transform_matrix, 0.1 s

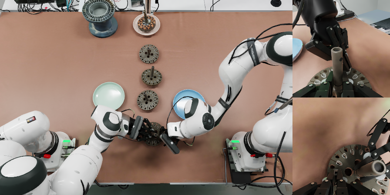R 23 -60 33, -11 51 -86, 70 65 29, 8. L 50 -20 56, -24 -83 -50, -92 36 -15, 18. Camera -93 25 1043, 34 0 -94, 0 -100 0
right matrix: -0.704 0.701 -0.112 0.023 0.567 0.650 0.506 -0.060 0.428 0.293 -0.855 0.033; gripper: 0.008
left matrix: -0.301 -0.923 -0.240 0.050 -0.429 0.356 -0.830 -0.020 0.852 -0.147 -0.503 0.056; gripper: 0.018

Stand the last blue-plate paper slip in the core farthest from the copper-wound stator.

right matrix: -0.702 0.703 -0.111 0.023 0.568 0.648 0.507 -0.060 0.428 0.293 -0.855 0.033; gripper: 0.002
left gripper: 0.000
